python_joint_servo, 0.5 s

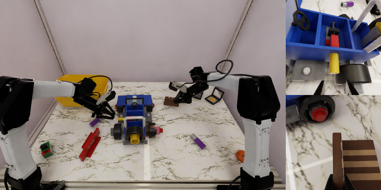R joints 13 122 96 -43 -35 -53, 449 -198 84, 16 63 -76, 96 -28 -3, 12. L joints -19 108 72 -39 56 53, 318 150 103, -11 -82 -56, -96 -5 26, 30. Camera -161 -1 647, 76 0 -65, 0 -100 1
right.servo_j([0.236, 2.134, 1.677, -0.745, -0.618, -0.930])
right.gripper.move(0.012)
left.servo_j([-0.337, 1.889, 1.258, -0.673, 0.971, 0.924])
left.gripper.move(0.030)

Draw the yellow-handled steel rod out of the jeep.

right.servo_j([0.206, 2.172, 1.622, -0.627, -0.696, -0.990])
right.gripper.move(0.000)
left.servo_j([-0.337, 1.885, 1.262, -0.673, 0.972, 0.921])
